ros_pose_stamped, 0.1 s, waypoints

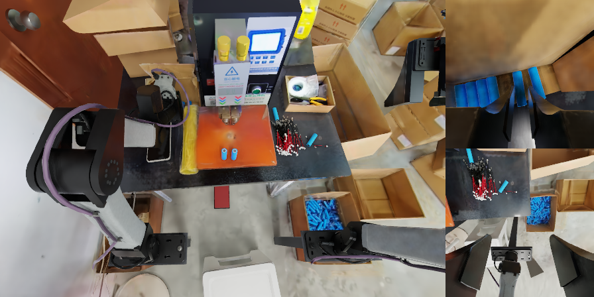R 271 -316 313, 47 0 -88, 0 -100 0, 87. L 459 207 23, 84 -26 -47, -21 -96 16, 20. Camera 28 70 642, 40 -1 -92, -2 -100 1
right_pose: {position: {x: 0.2712, y: -0.3158, z: 0.3133}, orientation: {x: 0.970, y: -0.001, z: 0.242, w: 0.001}}
right_gripper: {position: 0.0870}
left_pose: {position: {x: 0.4593, y: 0.2074, z: 0.0230}, orientation: {x: 0.856, y: -0.050, z: 0.500, w: 0.125}}
left_gripper: {position: 0.0200}

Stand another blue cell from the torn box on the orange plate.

right_pose: {position: {x: 0.2710, y: -0.3158, z: 0.3133}, orientation: {x: 0.970, y: -0.002, z: 0.242, w: 0.001}}
left_pose: {position: {x: 0.4593, y: 0.2088, z: 0.0226}, orientation: {x: 0.858, y: -0.052, z: 0.498, w: 0.119}}
